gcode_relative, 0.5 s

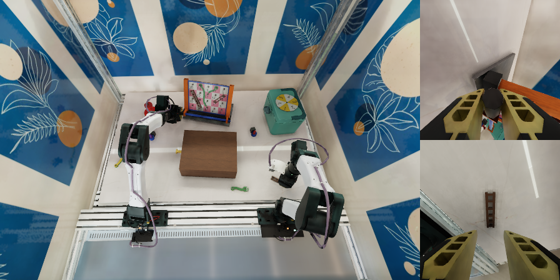R 157 -347 55, -1 -1 -100, 86 -51 0, 40. L 559 170 61, 61 -40 -68, 69 -14 71, 22. Camera -146 7 973, 50 0 -87, -2 -100 -1

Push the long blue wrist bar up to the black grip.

T2 G91 G1 X-7.0 Y-0.7 Z-0.2 A0.0 B-0.3 C1.4 S0.0
